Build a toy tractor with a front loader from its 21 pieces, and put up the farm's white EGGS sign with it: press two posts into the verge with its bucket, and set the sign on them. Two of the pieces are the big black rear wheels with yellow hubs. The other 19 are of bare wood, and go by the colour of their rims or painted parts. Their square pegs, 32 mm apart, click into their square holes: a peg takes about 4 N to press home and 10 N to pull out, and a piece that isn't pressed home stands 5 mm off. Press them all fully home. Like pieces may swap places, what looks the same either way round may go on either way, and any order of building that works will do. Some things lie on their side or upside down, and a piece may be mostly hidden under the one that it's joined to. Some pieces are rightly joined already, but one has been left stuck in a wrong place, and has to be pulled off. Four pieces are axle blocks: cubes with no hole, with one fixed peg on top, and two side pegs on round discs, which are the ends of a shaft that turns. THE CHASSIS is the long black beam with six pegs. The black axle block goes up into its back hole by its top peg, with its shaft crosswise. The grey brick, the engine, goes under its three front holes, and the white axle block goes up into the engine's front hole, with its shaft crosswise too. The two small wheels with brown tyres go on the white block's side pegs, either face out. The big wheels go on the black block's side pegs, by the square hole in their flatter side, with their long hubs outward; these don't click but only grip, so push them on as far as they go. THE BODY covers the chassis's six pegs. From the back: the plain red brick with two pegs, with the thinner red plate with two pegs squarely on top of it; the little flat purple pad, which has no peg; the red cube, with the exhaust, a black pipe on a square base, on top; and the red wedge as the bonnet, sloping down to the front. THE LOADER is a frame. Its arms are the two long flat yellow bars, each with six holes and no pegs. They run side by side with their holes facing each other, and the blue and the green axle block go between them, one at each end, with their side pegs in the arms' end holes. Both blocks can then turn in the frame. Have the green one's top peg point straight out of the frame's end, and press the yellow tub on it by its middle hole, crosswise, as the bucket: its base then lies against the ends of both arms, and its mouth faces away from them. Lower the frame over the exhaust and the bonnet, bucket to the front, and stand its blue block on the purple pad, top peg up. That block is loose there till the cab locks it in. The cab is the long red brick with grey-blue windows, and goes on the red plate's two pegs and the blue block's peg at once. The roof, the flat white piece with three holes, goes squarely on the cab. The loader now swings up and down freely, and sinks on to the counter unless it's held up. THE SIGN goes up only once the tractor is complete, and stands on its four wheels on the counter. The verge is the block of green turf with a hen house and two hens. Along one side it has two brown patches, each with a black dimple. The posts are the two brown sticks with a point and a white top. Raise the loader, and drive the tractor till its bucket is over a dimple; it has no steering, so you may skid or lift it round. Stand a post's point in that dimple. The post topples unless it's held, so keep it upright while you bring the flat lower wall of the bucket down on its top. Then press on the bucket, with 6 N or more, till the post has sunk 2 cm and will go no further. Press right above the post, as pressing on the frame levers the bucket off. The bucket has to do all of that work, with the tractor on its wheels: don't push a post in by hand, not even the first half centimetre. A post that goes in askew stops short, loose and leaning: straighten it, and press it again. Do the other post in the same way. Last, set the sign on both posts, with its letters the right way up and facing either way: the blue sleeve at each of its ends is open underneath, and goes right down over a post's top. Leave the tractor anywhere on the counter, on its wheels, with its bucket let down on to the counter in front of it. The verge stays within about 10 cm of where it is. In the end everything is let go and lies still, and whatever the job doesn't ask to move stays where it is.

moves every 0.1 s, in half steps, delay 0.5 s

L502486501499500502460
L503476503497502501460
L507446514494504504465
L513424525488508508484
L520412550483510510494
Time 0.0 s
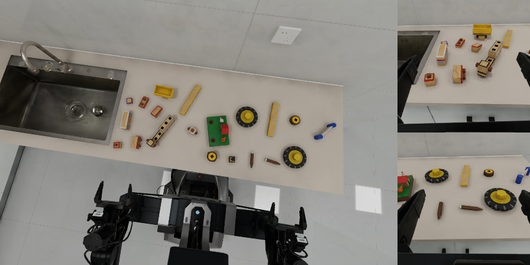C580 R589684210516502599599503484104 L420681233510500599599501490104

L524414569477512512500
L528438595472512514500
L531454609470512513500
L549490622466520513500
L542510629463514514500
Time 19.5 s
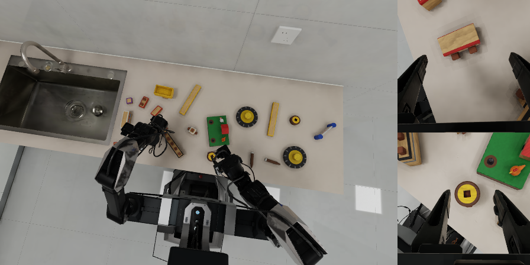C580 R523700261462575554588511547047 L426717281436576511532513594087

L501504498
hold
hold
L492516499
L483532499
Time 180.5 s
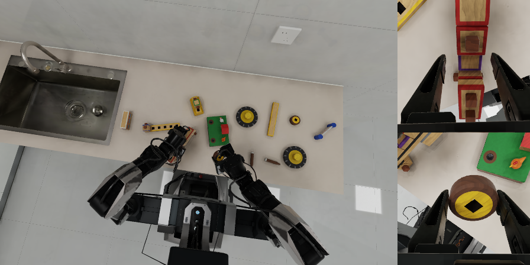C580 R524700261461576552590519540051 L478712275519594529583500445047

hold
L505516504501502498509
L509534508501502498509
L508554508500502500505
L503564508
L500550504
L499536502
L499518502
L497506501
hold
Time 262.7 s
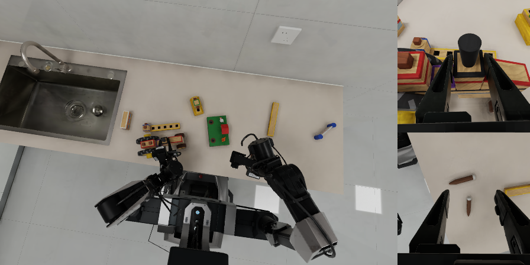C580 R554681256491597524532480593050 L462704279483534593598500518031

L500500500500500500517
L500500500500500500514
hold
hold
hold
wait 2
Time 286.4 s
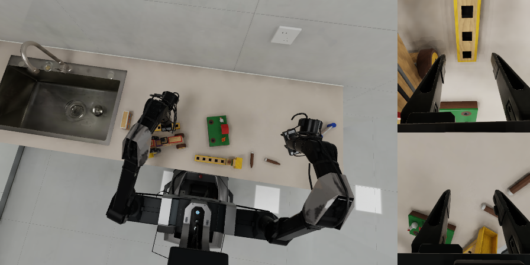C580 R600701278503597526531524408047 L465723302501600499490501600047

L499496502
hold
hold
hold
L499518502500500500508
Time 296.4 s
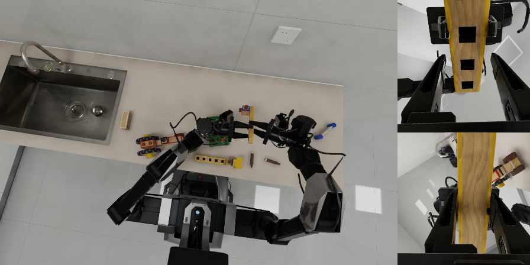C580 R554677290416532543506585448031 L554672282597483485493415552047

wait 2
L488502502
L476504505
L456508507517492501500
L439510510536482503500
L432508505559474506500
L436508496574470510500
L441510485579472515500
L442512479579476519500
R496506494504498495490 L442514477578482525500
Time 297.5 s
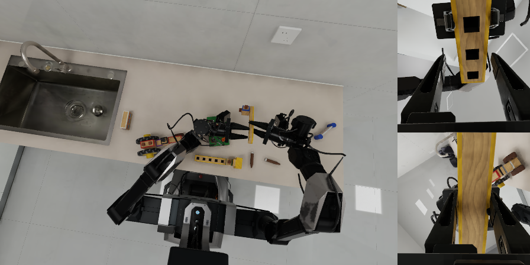C580 R554677290416532543506585448031 L548674281598485486492409540047

R491510490507494490490 L442514477579484530500
R475520476516486479490 L446512474578490532500
R464524467524480469490 L447512472577494534500
R452528455531470459490 L449512471578500536500
R447530446536464452490 L451514468577504538500
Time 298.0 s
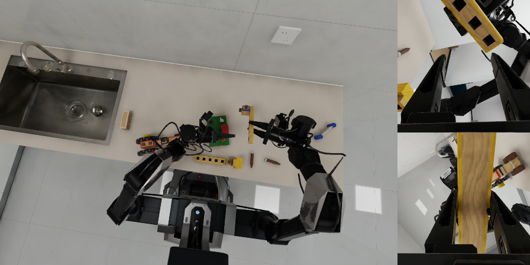C580 R554677289416533543507586449031 L534678277600502503503406467047

R445530446537456451490 L453512468574510541500
R445528446537452451490 L453514468572514545500
R447528451535450454490 L453512468572518545500
R449522456536446457490 L453512467570522546500
R452520460534442456490 L453514467567526547500
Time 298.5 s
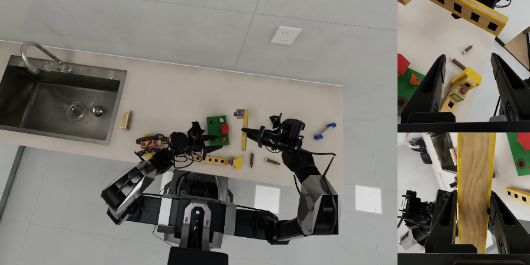C580 R547685282421549537543587475031 L522682272595525518527458414047

R454522460532442457490 L455512467564530548500
R454524465530440461490 L455512467562534549500
R457530464526438461490 L457512468561536551500
R460534467523436462490 L457512468556540551500
R462534468522434464490 L456514466554544552500
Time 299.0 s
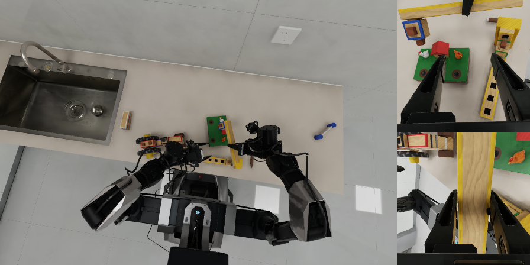C580 R536694269434572522575560529031 L510687265584548526512530405047

R466538472521432468490 L455514467552548551500
R470538474518432469490 L457512468549550552500
R478538481514444473490 L455514467547550553500
R482536486510454478490 L457512468542552553500
R490528493506468485490 L455512467540556553500
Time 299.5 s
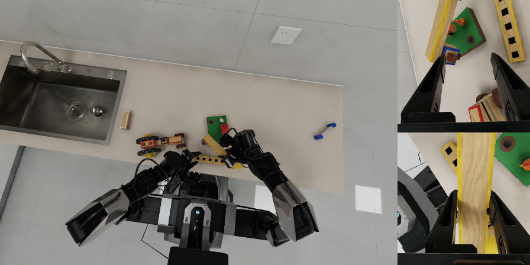C580 R527702261454588511558521578031 L499691258566568532459568439047

R495520498504480491490 L455514467538558554500
R497508503502490495490 L460512472528550545500
R497500503 L463512475522542540500
R495496502 L474508484515528526500
R497496501 L483504488508518517500
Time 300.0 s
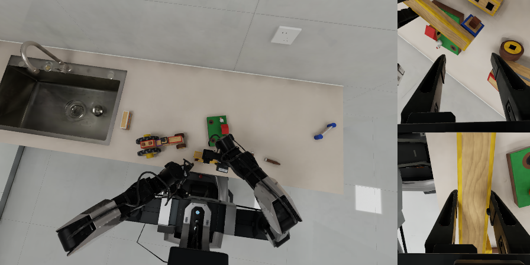C580 R523711256471596504519502598031 L488695250546581536413550498047

R497496501 L491502496505508509500
L496500498
hold
hold
hold
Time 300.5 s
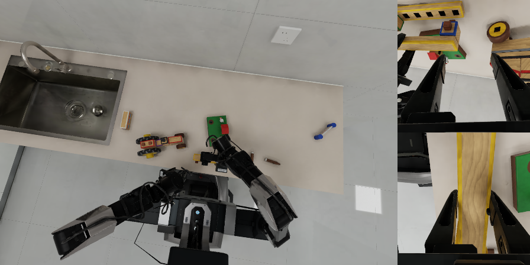C580 R523713256473596503515501599031 L481698245533586538408520535047

hold
hold
hold
R495510502
R492518503
R496526500
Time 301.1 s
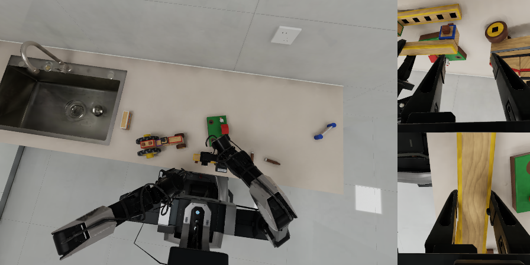C580 R523713256473596503514501599031 L481698245532586539408518536047

R503530497
R509528495
R509522495
R505514498
R505508498
R503504499
R503504499
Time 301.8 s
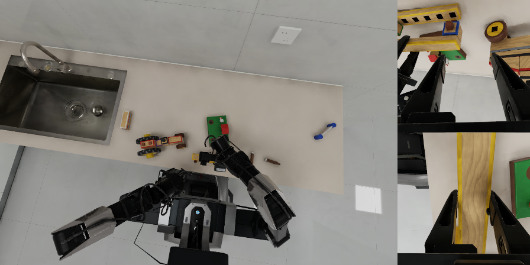C580 R522716257472596504514500599031 L481698245532586539408518536047

R503504499
R503504499
R503504499
hold
hold
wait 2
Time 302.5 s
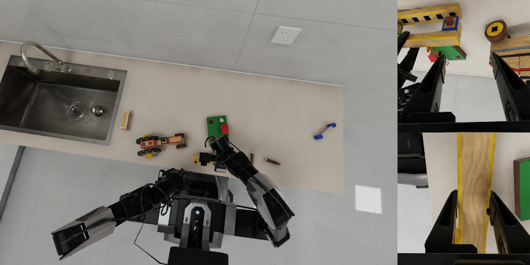C580 R522718256473596504514500599031 L481698245532586539408518536047

R504500500
R508500497
R505498498
hold
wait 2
R500498500
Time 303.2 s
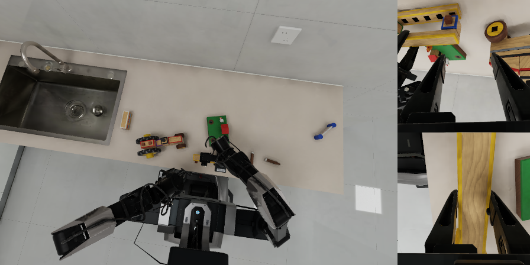C580 R523719256473596503514501599031 L481698245532586539408518536047

R499500502
R501504503
R502508501
R502510501
R501512498
R501508498
R500506500
hold
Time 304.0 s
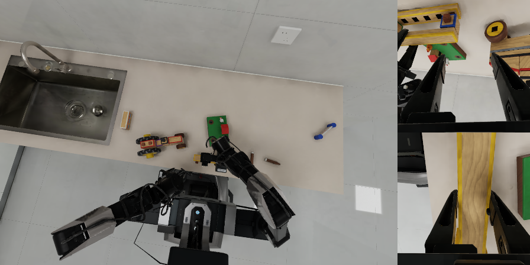C580 R523719256473596504514500599031 L481698245532586539408518536047

hold
R503516499499502497490
R508530497
R509530493496500494490
R512528492494500493490
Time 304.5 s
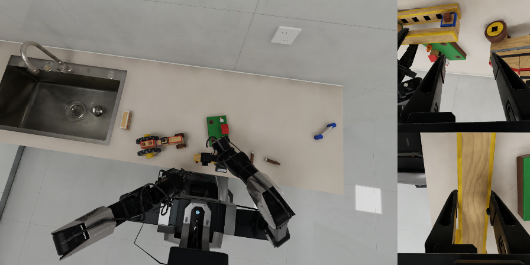C580 R523720256473596504514500599031 L481698245532586539408518536047

R515530491493500491490
R517534492491502490490
R517534490492502488490
R517534490492502488490
R516530489493502491490
R516530489493502491490
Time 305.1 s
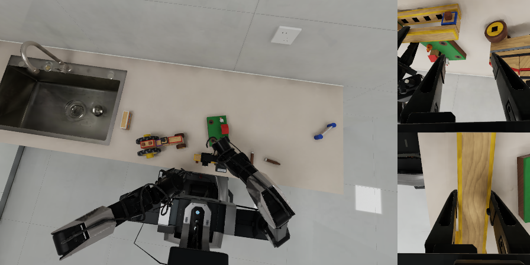C580 R523721256473596505514499599031 L481698245532586539408518536047

R509520493496500494490
R503510497496500498490
R499502497498500499490
R496494500499500502490
R496494500
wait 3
R498488499 L500500500500500500537
R500478500 L499500502500500500537
R497452503501504507490 L504490506500496496523
R495428507503510514490 L510480513500494491505
R489406519503522528490 L519452526500484480500
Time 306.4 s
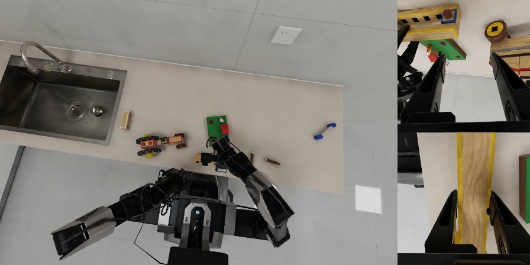C580 R524722256473596504514500599031 L481698245532586539408518536047

R484400526501530538490 L527430538499476471500
R483404534500530546490 L536406548500470461500
R481406538499530548490 L540396554499466456500
R478410545496530549490 L543394560499464452500
R476408546495526550490 L545400563498466449500
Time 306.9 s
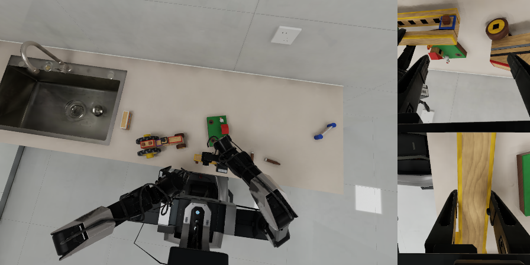C580 R523712256466594503521505598031 L482695246534585540408523532083

R476410546496520549490 L545430561498472455500
R477412547495518546490 L546460559497476462500
R479420543497512538490 L536494542497484477500
R482430536497508531490 L525510528497492488500
R487452525499504522490 L511510514498496495500
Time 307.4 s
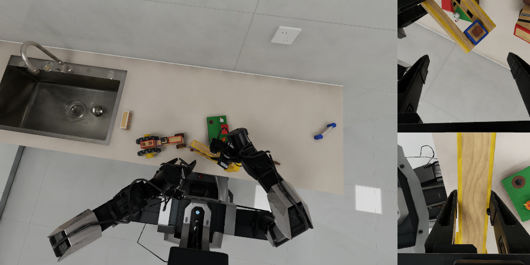C580 R517692264433574509540526588031 L491670259551569551418557506083

R492468518501502513490 L503508508
R495482511501502507490 L500506504
R497488507 L501504503
R498492504 L501504503
R499492502 L501504503
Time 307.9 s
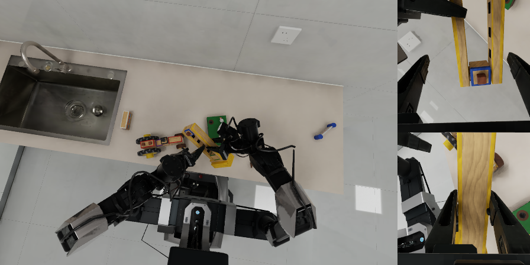C580 R512675272416552513539543581031 L499665268558558557431572496083

R499492502 L499504502
R499494502
R499494502
R500494500
R500496500
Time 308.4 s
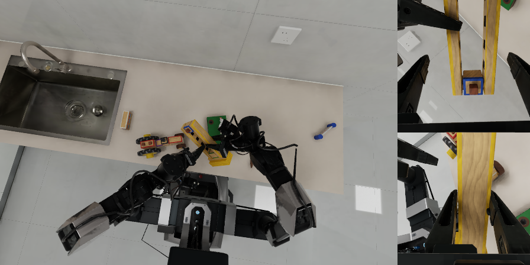C580 R512674273415550513539545581031 L499666268558558557431572496083

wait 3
L510514511498500499500
L520528520
L530544531496500500500
L535548535
L528538530
L522524520
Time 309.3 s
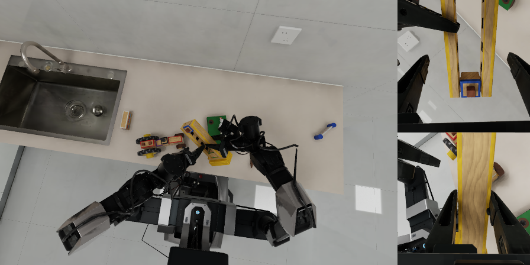C580 R512673273414550514538544581031 L499666268558558557432573495083

L511510509
L505500504
hold
hold
hold
